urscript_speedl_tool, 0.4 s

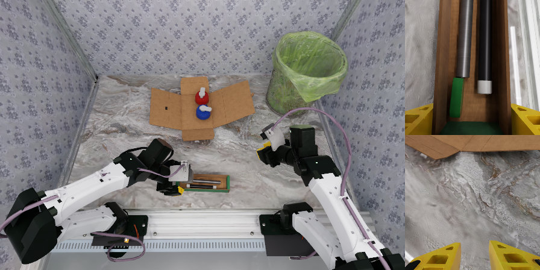R 217 704 350, -41 72 57, 82 1 57, 23. L -82 769 250, 58 82 1, -3 3 -100, 56. Camera 853, -1 87 50, 100 1 0

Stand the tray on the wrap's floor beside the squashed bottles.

speedl(in_tool([0.000, 0.000, 0.000, 0.00, 0.00, 0.00]), a=5) # right
rq_move(191) # right
speedl(in_tool([0.026, -0.115, -0.011, 0.37, 0.00, -0.55]), a=5) # left
rq_move(132) # left
